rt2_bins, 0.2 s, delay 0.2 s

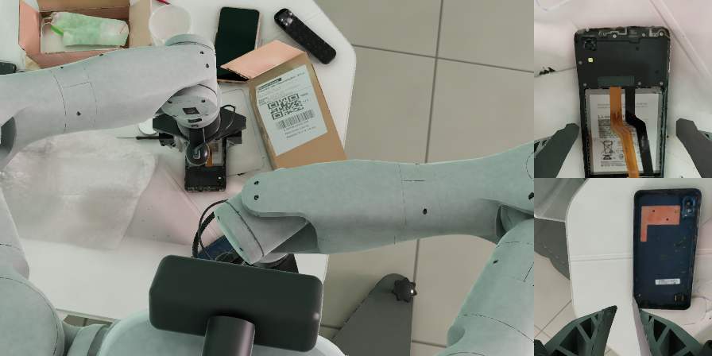R 208 0 105, 0 0 -100, 72 69 0, 19. L 408 136 26, 0 0 -100, -18 98 0, 82. Camera 3 -36 1105, 32 5 -95, 16 -99 0

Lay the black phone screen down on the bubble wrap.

0 128 128 128 128 128 128 193 128 128 127 128 128 128 0
